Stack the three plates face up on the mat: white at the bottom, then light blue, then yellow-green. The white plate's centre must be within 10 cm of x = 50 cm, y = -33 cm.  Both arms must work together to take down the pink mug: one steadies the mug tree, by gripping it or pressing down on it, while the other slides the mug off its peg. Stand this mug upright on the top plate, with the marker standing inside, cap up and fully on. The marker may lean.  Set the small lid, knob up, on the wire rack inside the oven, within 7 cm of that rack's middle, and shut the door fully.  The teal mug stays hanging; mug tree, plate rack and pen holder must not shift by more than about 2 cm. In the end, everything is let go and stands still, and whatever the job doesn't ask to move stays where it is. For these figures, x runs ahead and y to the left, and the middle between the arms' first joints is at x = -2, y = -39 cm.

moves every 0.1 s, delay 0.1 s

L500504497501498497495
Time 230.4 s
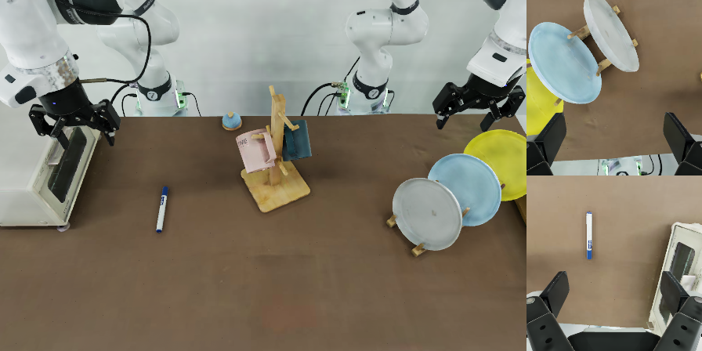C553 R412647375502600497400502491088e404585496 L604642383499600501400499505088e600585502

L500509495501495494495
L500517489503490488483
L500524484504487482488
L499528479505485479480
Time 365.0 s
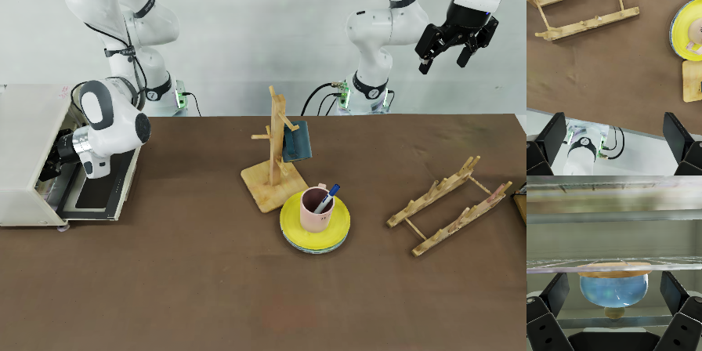C553 R346693402407536501499498400088e405586490 L595625410500600500404500473087e599584526

R501497499
R501497499
R500497500
R500498501
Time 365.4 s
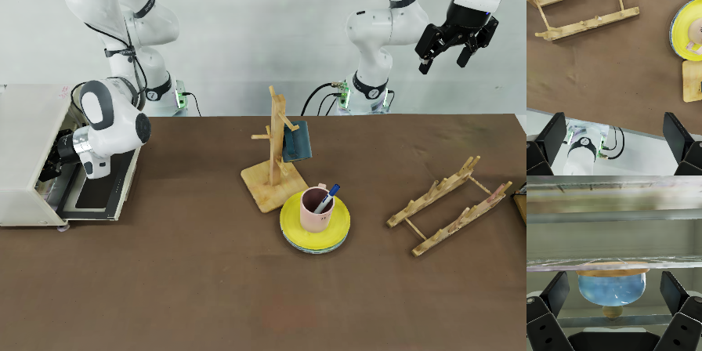C553 R347692402407536500499498400088e405586490 L595625410500600500404500473087e599584526

R500498501
R500498502
R500498501
R500498502
R500498502
R500498502
R500498502
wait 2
R507497501
R514495501
R527491501
R538487502
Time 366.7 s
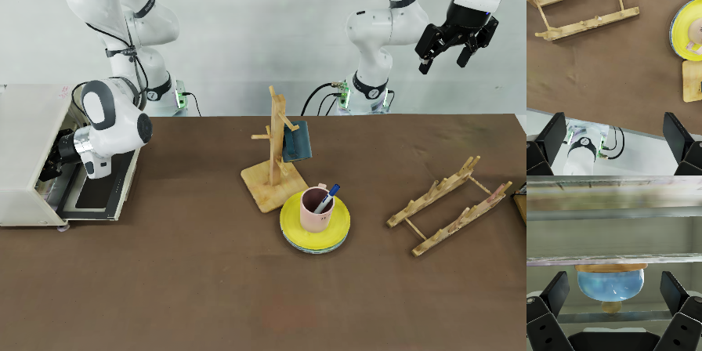C553 R347692402406535500499498400088e405586490 L595625410500600500404500473087e599584526

R547485503
R551484503
R541488503
R540490503
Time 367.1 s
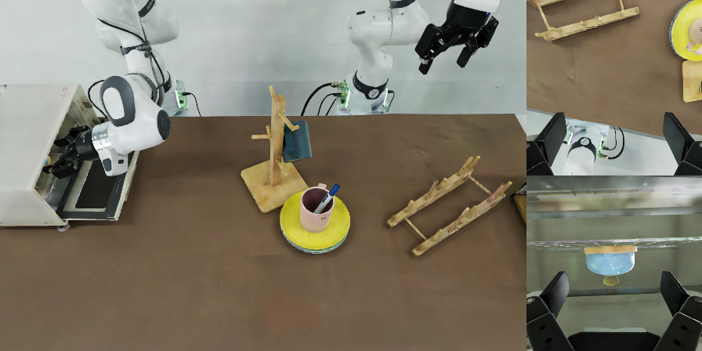C553 R359688401406535500500498400088e407586492 L595625410500600500404500473087e599584526

R540492504
R542492504
R547491503
R549492502
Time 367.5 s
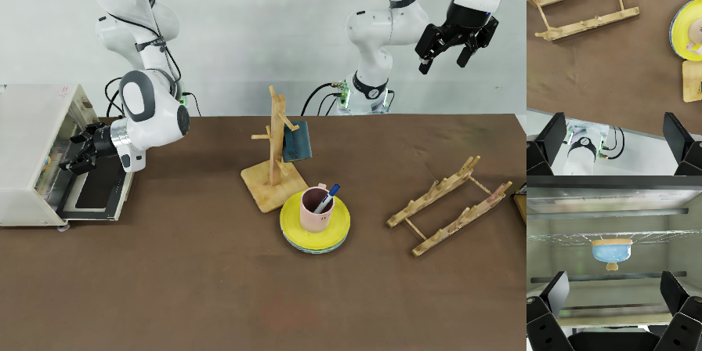C553 R371685402406535499500497400088e410586493 L595625410500600500404500473087e599584526

R550493502
R536497501
R536503503502502497489
R538509506502502496489
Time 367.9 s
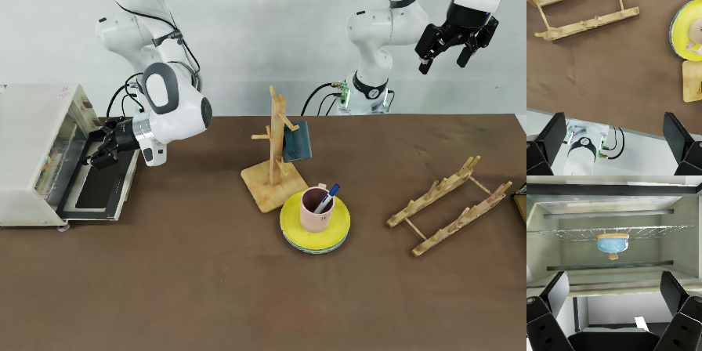C553 R386681402407536498501497400087e413586494 L595625410500600500404500473087e599584526

R539511507502502496490
R539519513502501493475
R537526518502502491475
R534531522501502489476
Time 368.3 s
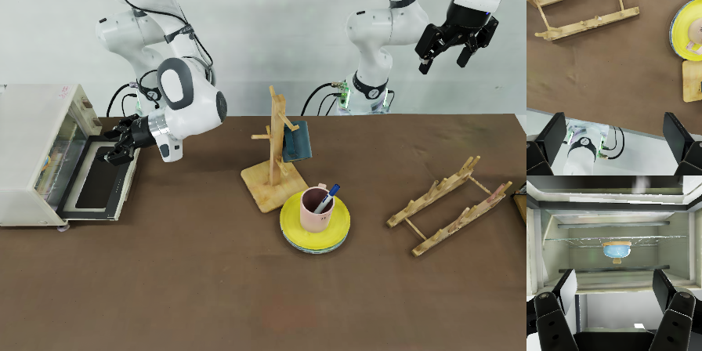C553 R396682406409540499501498400067e414586494 L595625410500600500404500473087e599584526

R532536524500502488474
R530540526499501487481
R529541529499501487483
R520531523499501490500
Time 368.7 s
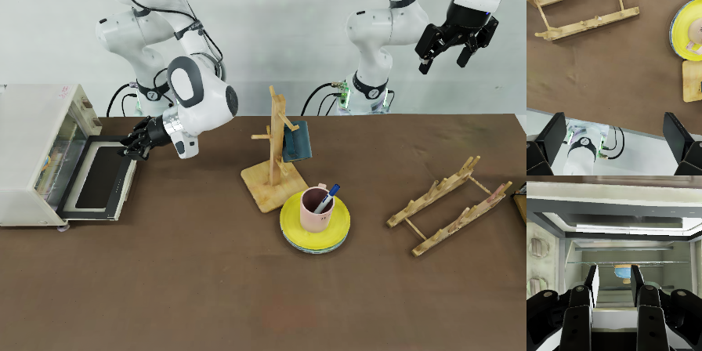C553 R406691411413550500500500400033e415586495 L595625410500600500404500473087e599584526

R518531524499501489486
R516532526499501488486
R516534527499501487487
R512526524498501490500
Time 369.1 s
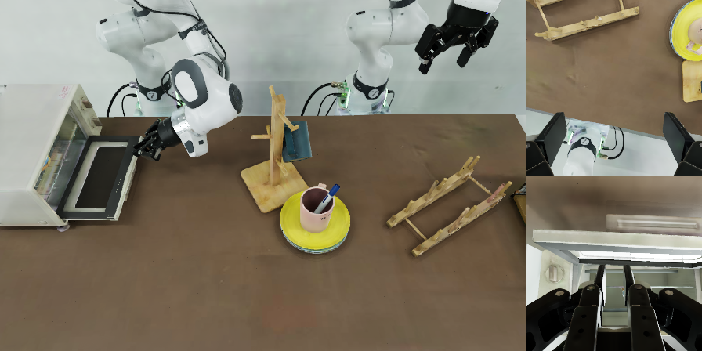C553 R412700417418557501500501400019e416586495 L595625410500600500404500473087e599584526

R509523523498501491491
R507520521498501491491
R506520520498501491492
R504517518498501492500
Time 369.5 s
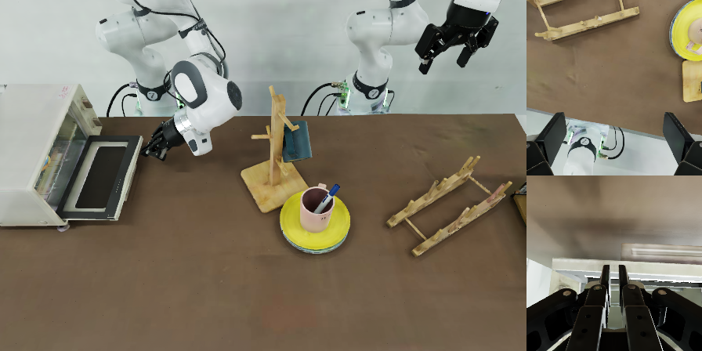C553 R414706421422562501500502400010e415586496 L595625410500600500404500473087e599584526

R503515516498501493500
R503513515498501493500
R503512514498502493500
R503511513498502493500
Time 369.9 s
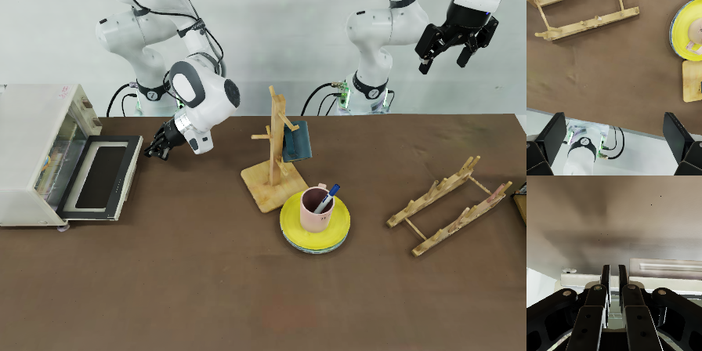C553 R415711424425566500501502400010e415585497 L595625410500600500404500473087e599584526

R502510513498502494500
R501509512498502494500
R501507510498502495500
R500505509498503496500
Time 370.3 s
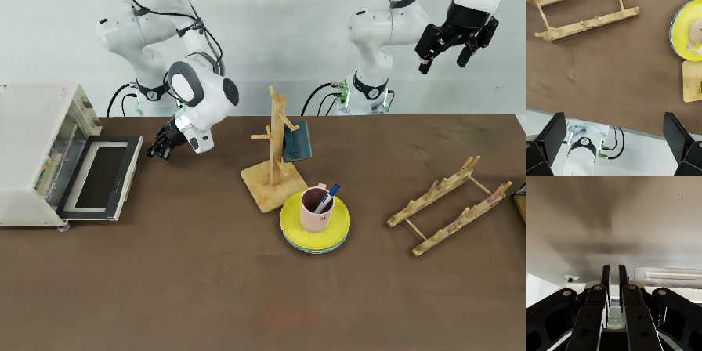C553 R416713425427568500502502400010e415585498 L595625410500600500404500473087e599584526

R500503508498503496500
R500503507498503496500
R500503507498502496500
R500503507498502496500
R499502506498502497500
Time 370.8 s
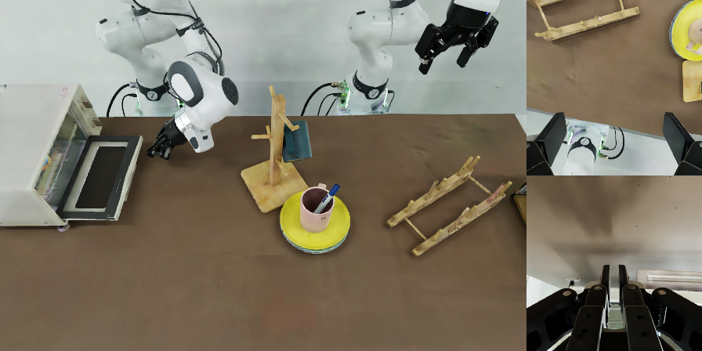C553 R416714426428569500501501400010e414585499 L595625410500600500404500473087e599584526

R499500504
R499500502
hold
hold
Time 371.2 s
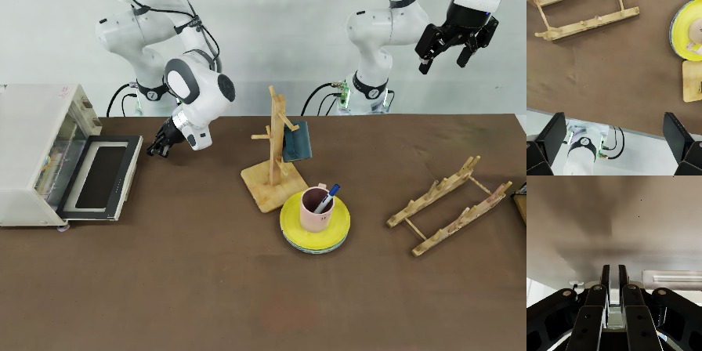C553 R415714428429571500499500400010e413584501 L595625410500600500404500473087e599584526

R502501500
R502501499
hold
hold
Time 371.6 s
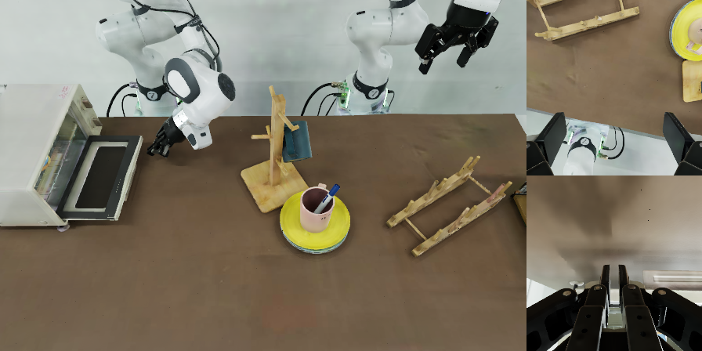C553 R416714428429571500500499400010e413584501 L595625410500600500404500473087e599584526

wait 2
R495503499
R491506498
R482506498
R475506497
R473495496
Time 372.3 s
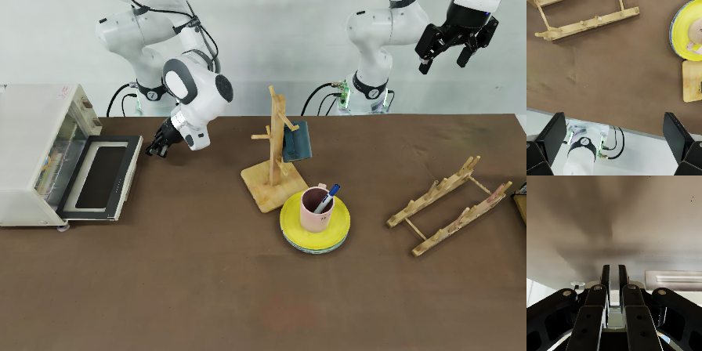C553 R414714428430571501498500400010e413584501 L595625410500600500404500473087e599584526

R473484495
R476467495500497501500
R477452496500496501500
R471440499500496501500
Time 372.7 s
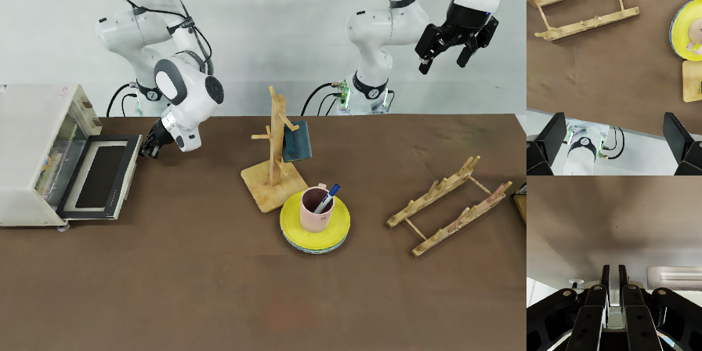C553 R409712427430571503497500400010e410584504 L595625410500600500404500473087e599584526

R465433501500497501500
R456434504
R451438506
R446448507
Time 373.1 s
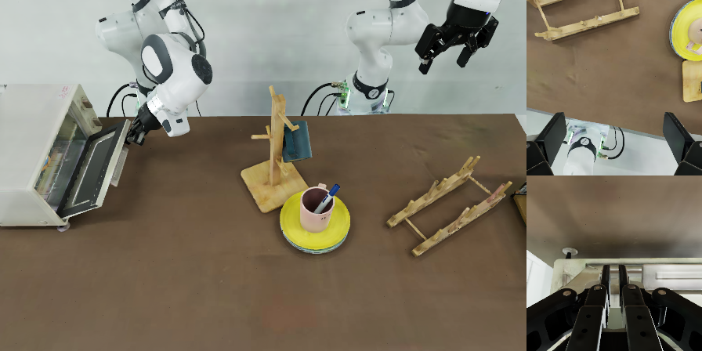C553 R402696425430571501498499400010e405583516 L595625410500600500404500473087e599584526

R442455506
R444466505501498502500
R450475504501498503500
R458482504501497503500
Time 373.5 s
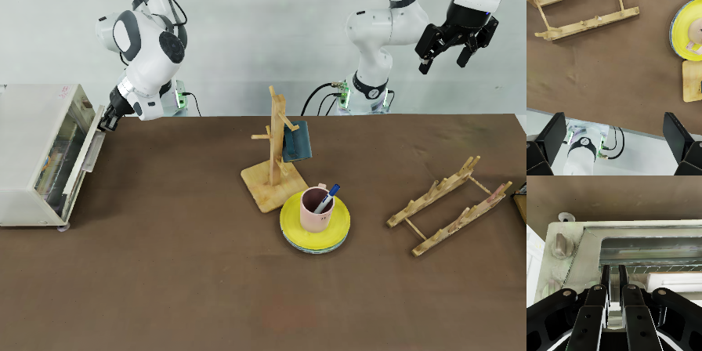C553 R390685426431572501497499400010e399584528 L595625410500600500404500473087e599584526

R469488503501497503500
R474491502501497503500
R478492501501497502500
R479493500501497502500
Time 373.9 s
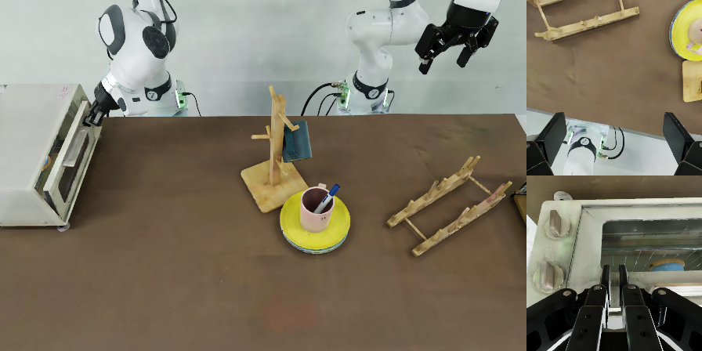C553 R381682427430572502497499400010e397585533 L595625410500600500404500473087e599584526

R479493500501497502500
R482494500501497502500
R483494500500496501500
R484494500500496501500
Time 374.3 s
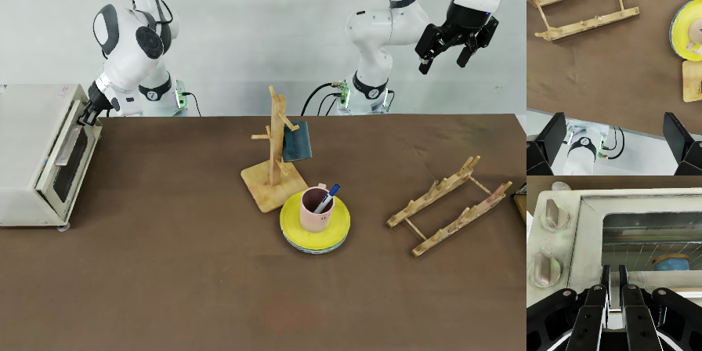C553 R377681427430571503496500400010e397585533 L595625410500600500404500473087e599584526

R483495499500496501500
R484495499500496501500
R487495499500496501500
R490496499500496501500
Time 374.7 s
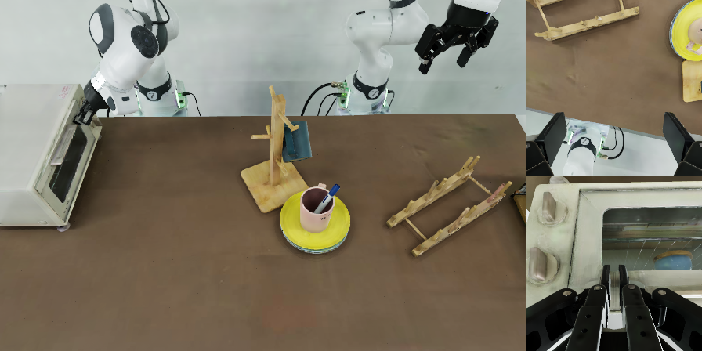C553 R374681427430571503496500400010e397585534 L595625410500600500404500473087e599584526

R492496499500496501500
R492496499500496501500
R492496498500496501500
R494496499500497501500
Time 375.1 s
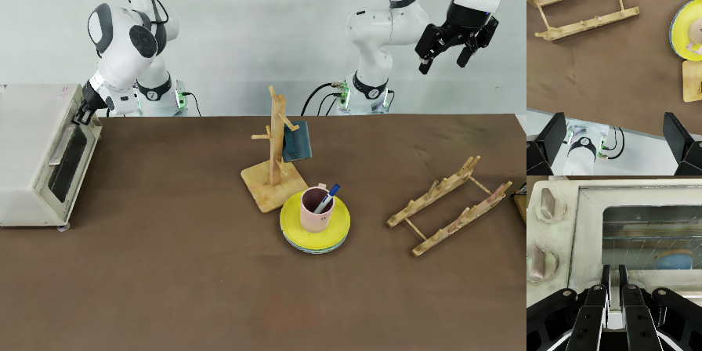C553 R373680427430571502497500400010e397586535 L595625410500600500404500473087e599584526

R495496499
R495497499
R495497499
R495497499
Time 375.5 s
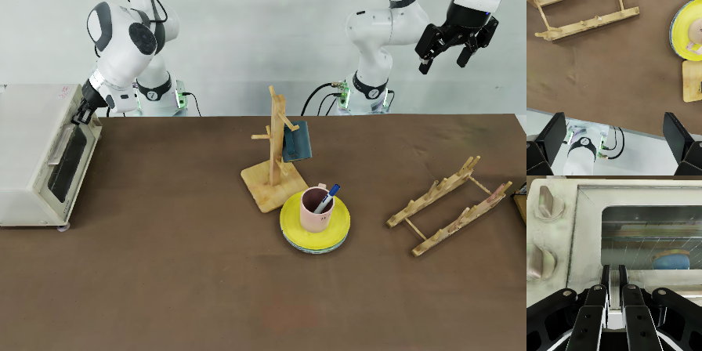C553 R373680427430572500500500400010e396586536 L595625410500600500404500473087e599584526

R495497499
R495497499
R495497499
R495497499
R495497499
R495497499
R497493499
R500489499
R506478499500501501509
R513468500500501501509
R520457500501502501535
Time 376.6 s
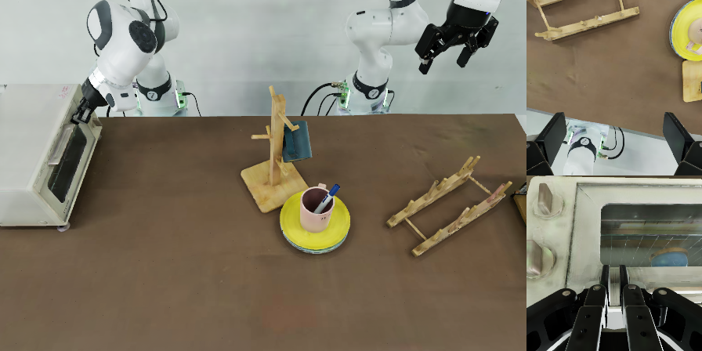C553 R373678427430571499501499400015e395587538 L595625410500600500404500473087e599584526

R527451501501502501527
R534448501501502499540
R538447502502502498540
R532463502502502498540
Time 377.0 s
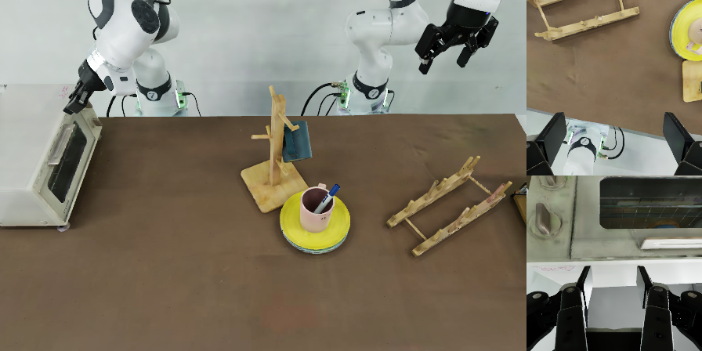C553 R376664427428569498501498400052e394588541 L595625410500600500404500473087e599584526

R526480502503502497529
R520495502503502497517
R517502502503502497505
R517503502503502497500
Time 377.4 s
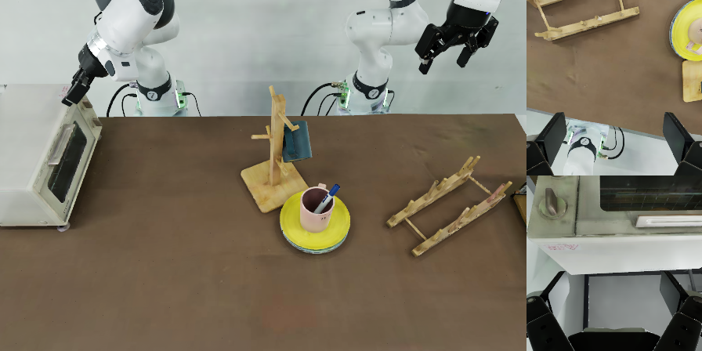C553 R379656426428569497501497400087e394588542 L595625410500600500404500473087e599584526

R517503502503502497500
R515502501503501498500
R511501498
R506501497
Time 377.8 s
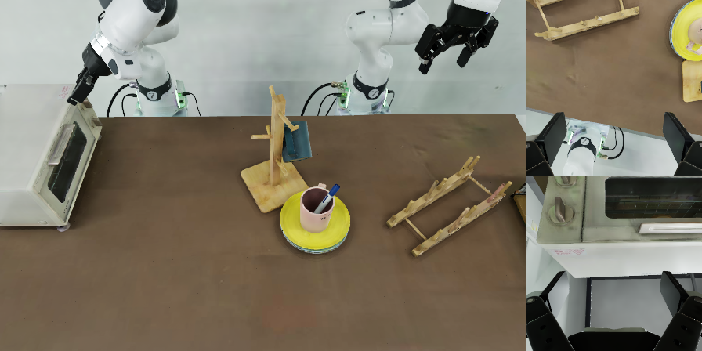C553 R382656428429571499500499400087e394588542 L595625410500600500404500473087e599584526

R502502496
R500502497
R499502498
hold
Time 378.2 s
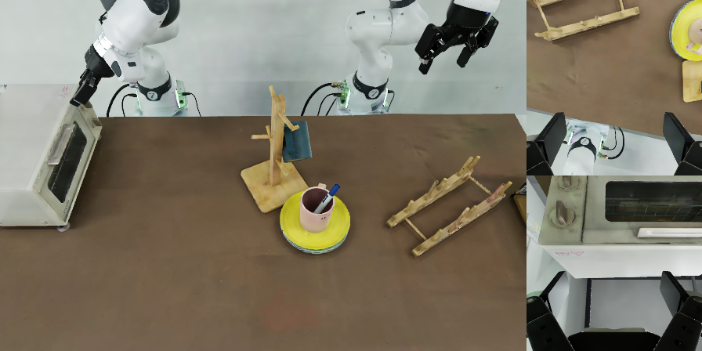C553 R384657427429571500500501400087e395587540 L595625410500600500404500473087e599584526

hold
R498499501
R498499501
R498499501
R498500501
R498500501
R498500501
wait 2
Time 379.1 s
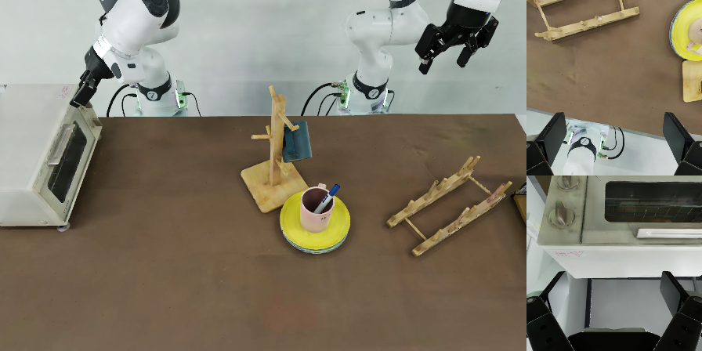C553 R384657427429571501500501400087e395587539 L595625410500600500404500473087e599584526

hold
hold
hold
hold
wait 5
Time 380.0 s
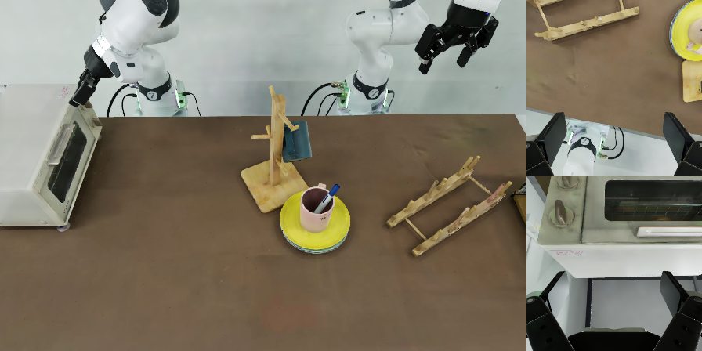C553 R383656427429571501500501400088e395587539 L595625410500600500404500473087e599584526

hold
hold
hold
hold
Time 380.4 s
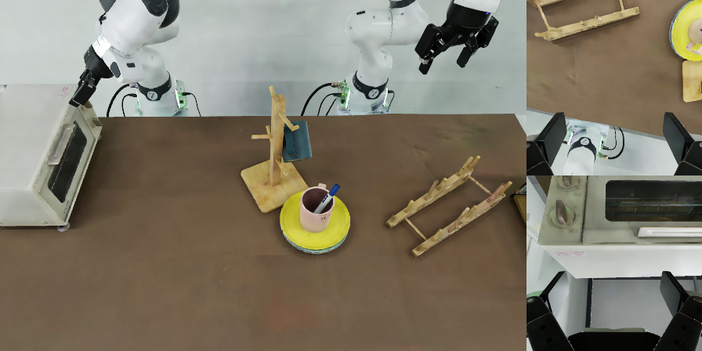C553 R383657427429571501500501400088e395587539 L595625410500600500404500473087e599584526

done
